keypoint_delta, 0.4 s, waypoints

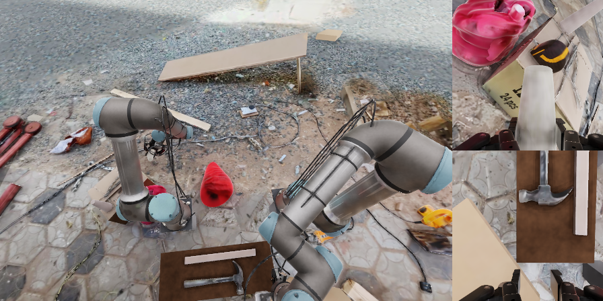R 163 863 -121, 3 100 0, -11 0 99, 40. L -541 1168 576, -56 72 -41, -80 -59 6, 46. Camera 1471, -2 89 46, 100 2 0

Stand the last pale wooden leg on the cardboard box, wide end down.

R500500500499500504500500495 L343479466553478428493415418
